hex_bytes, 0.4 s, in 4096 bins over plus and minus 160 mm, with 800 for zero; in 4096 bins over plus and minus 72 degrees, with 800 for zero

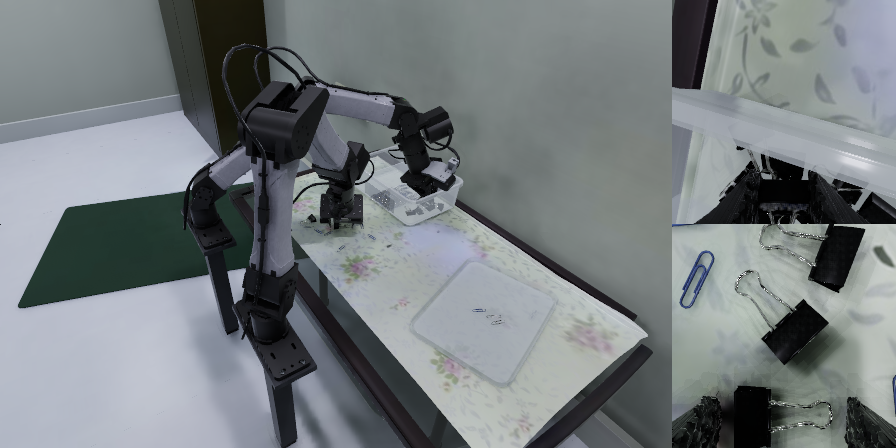R 16 617 840, 1 90 43, 100 0 -2, 57. L 253 579 912, 40 92 -4, -67 27 -69, 23. Camera 631, 0 59 80, 100 0 0

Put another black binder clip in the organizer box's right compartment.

8048068027FC802800FFF800800800800800800FFF
